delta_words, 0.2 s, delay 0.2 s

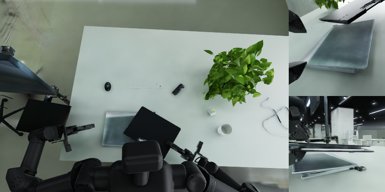R 168 1226 126, -84 8 54, 5 100 -6, 16. L -354 1209 237, 78 54 31, -58 82 2, 60. Camera 1343, 0 93 36, 100 -1 0

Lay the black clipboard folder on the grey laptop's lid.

R left 41 up 1 away 61 ccw 15 close 16 L right 0 open 1
